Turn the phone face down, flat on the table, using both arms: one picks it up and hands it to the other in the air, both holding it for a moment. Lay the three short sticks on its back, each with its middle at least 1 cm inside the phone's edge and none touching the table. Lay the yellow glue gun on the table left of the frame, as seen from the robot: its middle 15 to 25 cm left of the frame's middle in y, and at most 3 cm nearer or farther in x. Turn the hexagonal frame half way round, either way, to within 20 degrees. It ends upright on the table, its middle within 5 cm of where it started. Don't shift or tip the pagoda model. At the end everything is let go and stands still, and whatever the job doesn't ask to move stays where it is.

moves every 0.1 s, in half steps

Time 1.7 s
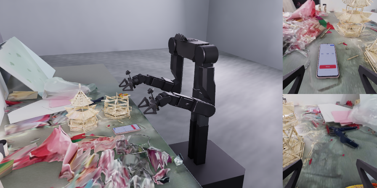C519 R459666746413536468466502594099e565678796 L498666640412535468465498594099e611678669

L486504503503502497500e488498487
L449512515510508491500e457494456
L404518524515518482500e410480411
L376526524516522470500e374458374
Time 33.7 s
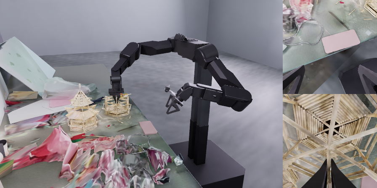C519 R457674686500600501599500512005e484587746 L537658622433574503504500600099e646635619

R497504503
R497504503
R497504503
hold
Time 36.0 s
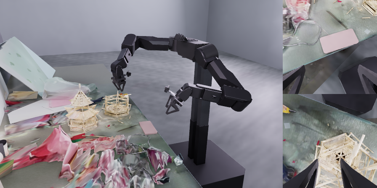C519 R462660719515599508553499415041e479577778 L535660625434575506509500600096e643635618

R524504590506582489506 L407532538496534494485
R522512589504582489500 L379538542495542492488
R516528594499584485506e507558605 L364544545493544491482
R509532589492586486505 L360550550495544490488
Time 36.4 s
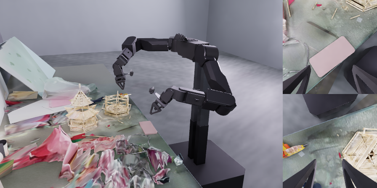C519 R464664737524597497491499400048e480585796 L513667634443580521541505591073e617639611

R497536588492588488507 L358554560499546487482
R497540582488590487505 L356548555496544488488
R491540580488592487507 L355546550496542488482
R473532590491594490505 L356548555497544486488
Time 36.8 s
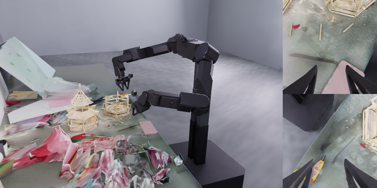C519 R467671751525593474435496424055e489605819 L488676647460584536571504570049e582641615

R465536598497594490505 L368550549496540488484
R473548607504588489500e550468589 L380550541496532488491
R499556577507544492500e529484547 L428552520498516489495
R513556535506506496500 L462548509499500491500
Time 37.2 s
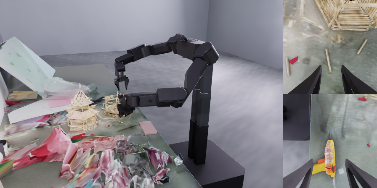C519 R462679768514593465407500463058e498604834 L468685654471586541584502555036e555634624

R515530489 L491532496
R504510484 L498514499
R498498489 L494498511
R497498490 L492496510
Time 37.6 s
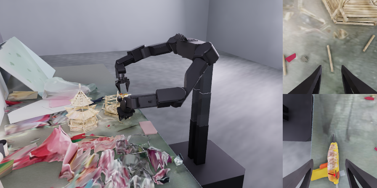C519 R463682767515592465407501462058e498605833 L469688653472587540583501556036e554634624

R497498490 L491496512
R499498491 L493498512
R499498491 L494498511
R500500494 L495496507
R500498496 L496496500
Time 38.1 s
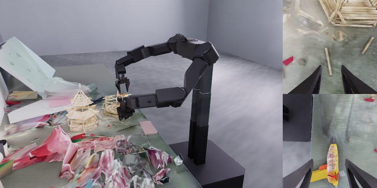C519 R463682766516592464408501462058e497606833 L468689654473587540583500555036e553634625

L496494499
L496494499
L496496500
hold
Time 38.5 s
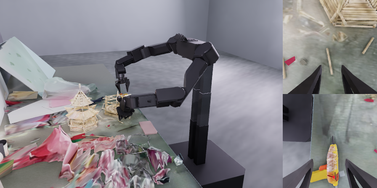C519 R463682766516592464408501462058e497606833 L468688654473587540583501555036e553634625

hold
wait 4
L499508497
L495516496
L496520499
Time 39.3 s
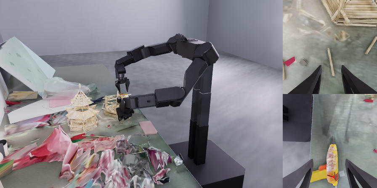C519 R463682766516592464408501462058e497606833 L467690654472587540583501555036e552633626

L499520502
L502518501
L503518499
L503514499
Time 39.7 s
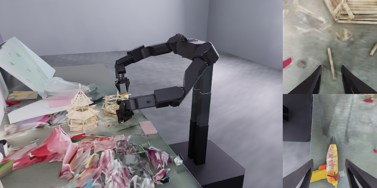C519 R463682766516592464408501462058e497606833 L467693654472587540583501555036e551633626

L502512501
L501506503
L501504503
L501502503
L501502503
L501502503
L501502503
L501502503
L501502503
L501502503
L501502503
L501502503
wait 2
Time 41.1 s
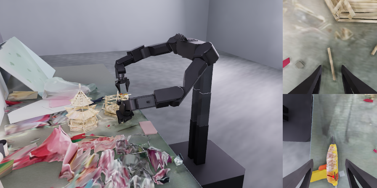C519 R463682766516592464408501462058e497606833 L467694654472587540583501555036e551633627

L501508503501500498464
L501512503501500498464
L501512496500498500478
L505510493
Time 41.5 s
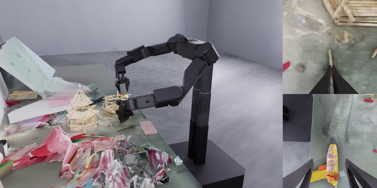C519 R463682766516592464408501462058e497606833 L466694655472587541584501555003e550633627

L505490491
L506472489
L504454491
L498440493
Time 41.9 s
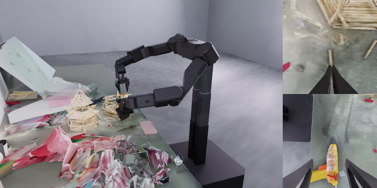C519 R463682766516592464408501462058e497606833 L467690657475588541584498554003e550633627

L500458483
L501478475
L503490475
L503490475
L502490477
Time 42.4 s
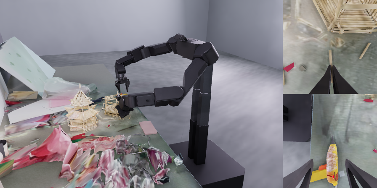C519 R463682766516592464408501462058e497606833 L467687657474587541584499554003e551633626

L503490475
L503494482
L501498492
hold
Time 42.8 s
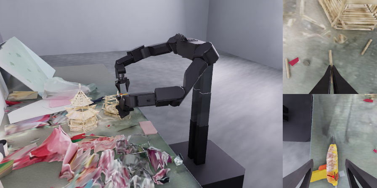C519 R463682766516592464408501462058e497606833 L467686654473587541584500555003e553633625

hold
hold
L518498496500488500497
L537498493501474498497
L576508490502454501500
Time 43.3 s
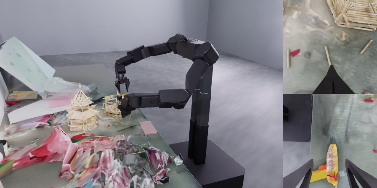C519 R463682766516592464408501462058e497606833 L470685651467588534572500569000e560638623

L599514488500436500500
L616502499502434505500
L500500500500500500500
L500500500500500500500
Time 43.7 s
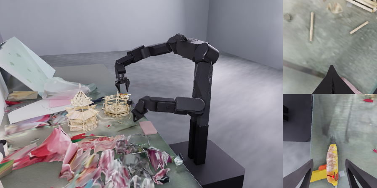C519 R463682766516592464408501462058e497606833 L484690649461589524551499586000e582650622

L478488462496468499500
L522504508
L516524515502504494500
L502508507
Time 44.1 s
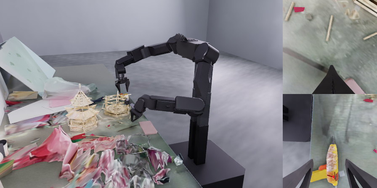C519 R463682766516592464408501462058e497606833 L484688646458589521543500590000e581650622

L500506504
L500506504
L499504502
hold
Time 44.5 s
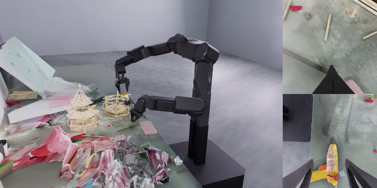C519 R463682766516592464408501462058e497606833 L485689647459589521544499590000e581650622

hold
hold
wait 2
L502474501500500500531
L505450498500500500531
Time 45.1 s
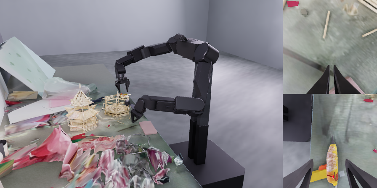C519 R463682766516592464408501462058e497606833 L486689647462590522544496590016e581650622

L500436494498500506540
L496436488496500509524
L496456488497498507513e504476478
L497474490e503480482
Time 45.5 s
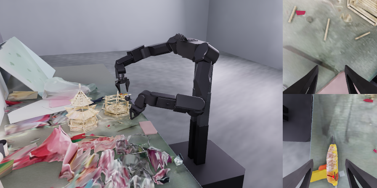C519 R463682766516592464408501462058e497606833 L486681646461589521543497590048e581648620

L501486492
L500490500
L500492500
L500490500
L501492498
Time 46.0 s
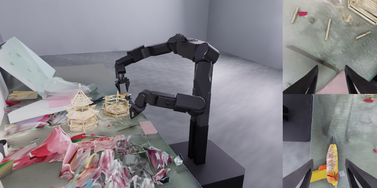C519 R463682766516592464408501462058e497606833 L486680646460589521543499590049e581647619

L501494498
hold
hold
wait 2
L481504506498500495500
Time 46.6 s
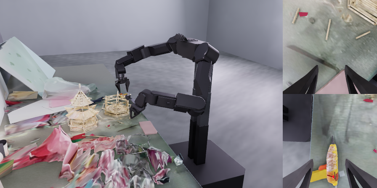C519 R463682766516592464408501462058e497606833 L486680646460590520544499590049e580646619

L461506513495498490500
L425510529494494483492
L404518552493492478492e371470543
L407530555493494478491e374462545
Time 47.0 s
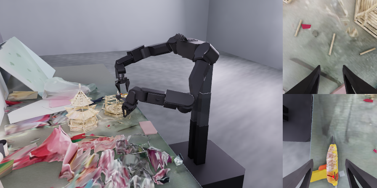C519 R463682766516592464408501462058e497606833 L472680651469594513540501592040e564642624

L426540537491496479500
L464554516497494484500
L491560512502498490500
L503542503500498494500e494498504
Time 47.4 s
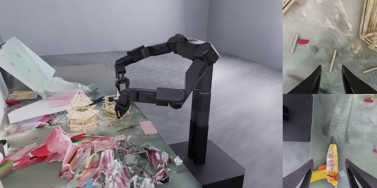C519 R463682766516592464408501462058e497606833 L464686654474596510538500593037e553638629

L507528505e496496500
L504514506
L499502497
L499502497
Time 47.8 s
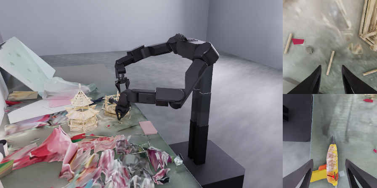C519 R463682766516592464408501462058e497606833 L465688655476597510538500592037e552638629

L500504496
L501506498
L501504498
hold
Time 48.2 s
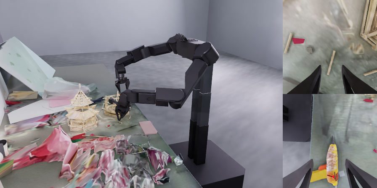C519 R463682766516592464408501462058e497606833 L465688654476597510538500593037e552638629

hold
L500508500
L501516496
L503524497
L504528500
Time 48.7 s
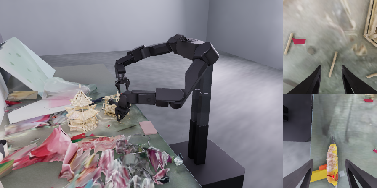C519 R463682766516592464408501462058e497606833 L464690653475596510537500593037e552638629

L507528503
L507528505e498496499
L506522507e496494499
L508520501
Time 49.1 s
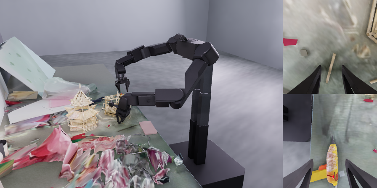C519 R463682766516592464408501462058e497606833 L465694655476597511538499592037e552638629

L500504494
L502504494
L502504494
L501502496
L501502496
L501502496
L501502496
L501502496
L501502496
L501502496
L501502496
L503502497
hold
L501506498500500500463
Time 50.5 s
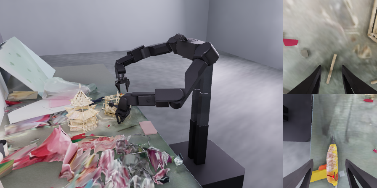C519 R463682766516592464408501462058e497606833 L465694654476597510538500593030e552637629

L501510498500500500463
L502510505501502498477
L503508510
L502490511
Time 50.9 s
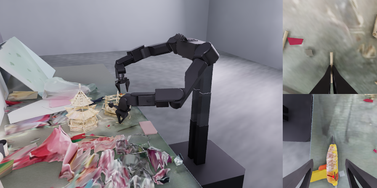C519 R463682766516592464408501462058e497606833 L464694652476597509537500593003e552637628

L504474512
L501456513
L494438515502504505497
L487446518504504508497e497478486
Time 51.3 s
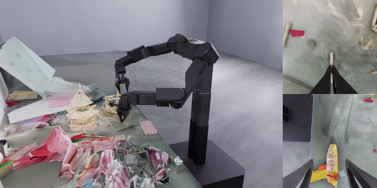C519 R463682766516592464408501462058e497606833 L467690652480597509536499593003e552636627

L483460522505504510497e495482492
L491478514500504506497
L497490518
L499492521501506503497
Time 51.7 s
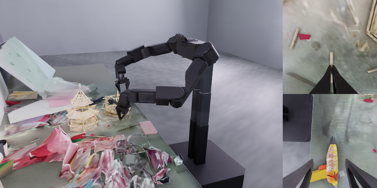C519 R463682766516592464408501462058e497606833 L465687651477597509536500593003e552634626

L499492521501506503497
L498494516
L498496512
L499498508
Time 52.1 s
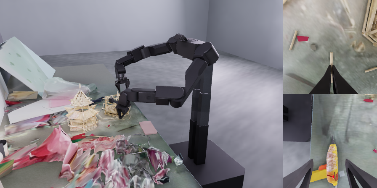C519 R463682766516592464408501462058e497606833 L465686653476597509538500593003e552634626

L499498508
L500500506
L499500504
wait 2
L524498494502492501497
L546494485502482501497
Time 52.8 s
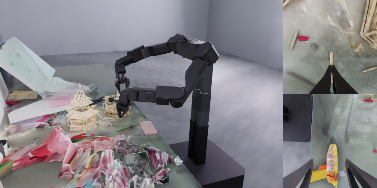C519 R463682766516592464408501462058e497606833 L466685653475597509534500594003e555634624

L596504476500470500497
L634516463501458498497e620532447
L647510472502460501497e627520445
L640494475497464501497
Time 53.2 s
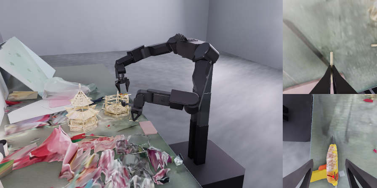C519 R463682766516592464408501462058e497606833 L490687646475597501502500600003e574640616

L612494491499472504497
L593504496501478503497
L555516491499486502497e540488479
L526524488e516480480
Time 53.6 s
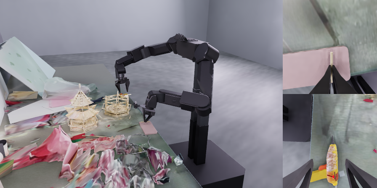C519 R463682766516592464408501462058e497606833 L506690646474597499488498599003e587641613

L511516487
L498500489
L499498487
L498496489
L498496489
L499498487
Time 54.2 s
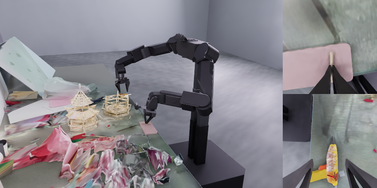C519 R463682766516592464408501462058e497606833 L507691646474597498489499599003e587640612

L498498489
L499498491
L500500496
L500500496
L501502496
L500502496
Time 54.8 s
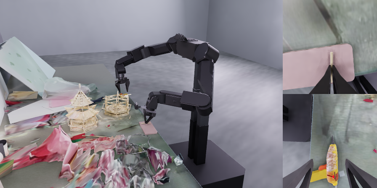C519 R463682766516592464408501462058e497606833 L507691645474597497489500599003e587640612

hold
hold
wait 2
L500500500500500500514
L500500500500500500514
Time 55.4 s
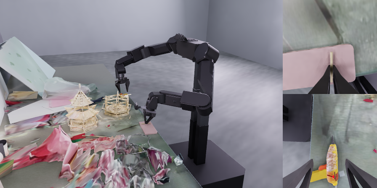C519 R463682766516592464408501462058e497606833 L507691644474597497488500599009e587640612

L500500500500500500512
hold
hold
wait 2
L496474505502504501500
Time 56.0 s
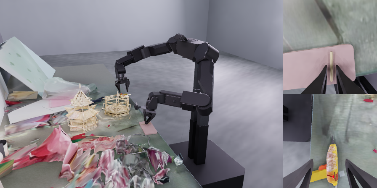C519 R463682766516592464408501462058e497606833 L507691644475597498489500599016e587639611

L493450508502506501500
L473452522508534514500
L458466544519564524500e498460476
L461490535519568524507e495464479
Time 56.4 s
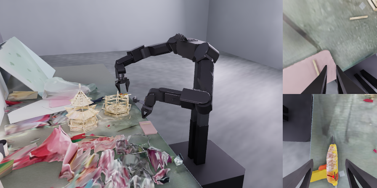C519 R463682766516592464408501462058e497606833 L501683653467593518524490597017e586634609

L456502514513566522507
L460518521515566516507
L456522526517566517500
L449510534519566518505
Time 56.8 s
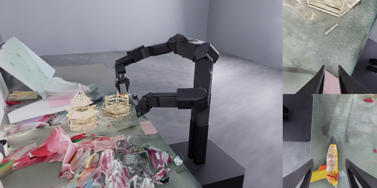C519 R463682766516592464408501462058e497606833 L494684659470583547573488568025e578629608

L445502539519566518500
L443500538517566517506
L442500536517566517500
L443502538520560516505
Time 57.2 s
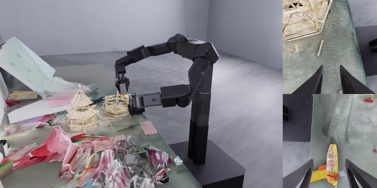C519 R463682766516592464408501462058e497606833 L487685665491575566598496518031e557625617

L441492544525550514500
L457498540521530508500e404432550
L482530521497522501500e430448540
L501540509493508497500
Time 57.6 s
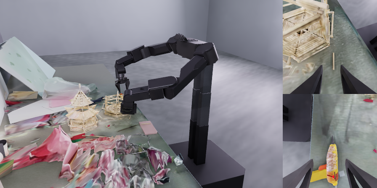C519 R463682766516592464408501462058e497606833 L478684669498567574600503501032e541617626

L510530512
L510516514
L509514516
L511514517
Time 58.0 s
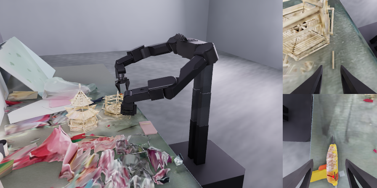C519 R463682766516592464408501462058e497606833 L479686669498568574600502501032e541617626

L509514516
L509512516
L502504511
L498500510
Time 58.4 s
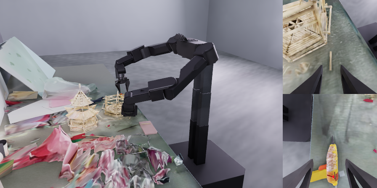C519 R463682766516592464408501462058e497606833 L480688670499567574600501500032e541618627

L500500506
hold
hold
hold
L499508508
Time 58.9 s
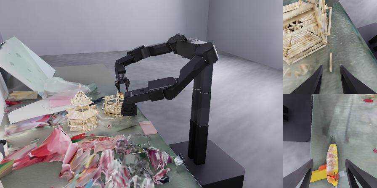C519 R463682766516592464408501462058e497606833 L480688671499567574600501500032e541619627

L498516516
L500522517
L499522508
L500520496e488492510
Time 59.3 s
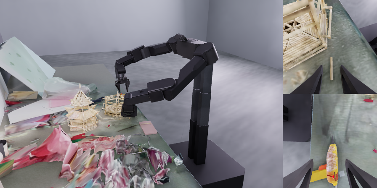C519 R463682766516592464408501462058e497606833 L479691674499565576600502500032e540620629

L500520494e488490510
L502516488493502497500
L492504488
L491504490
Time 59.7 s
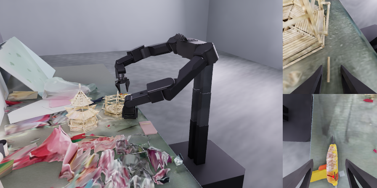C519 R463682766516592464408501462058e497606833 L481693675500565576600500500032e539620630

L491502490
L493502491
L493502491
L493502491
L493502491
L493502489
L493502491
L493502489
L493502491
L493502491
L493502491
L493502491
L493506491495500502467
